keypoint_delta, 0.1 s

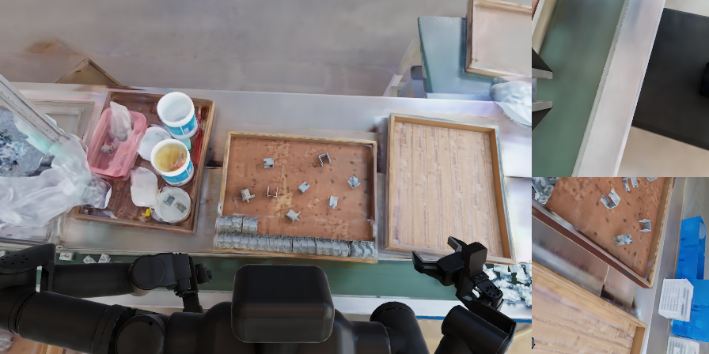R 447 1012 193, -31 56 77, 93 4 36, 107. L -190 1150 114, 12 99 6, -97 13 -22, 21. Camera 1227, 0 93 36, 100 0 0

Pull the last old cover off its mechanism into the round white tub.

L478497509503499505495500502
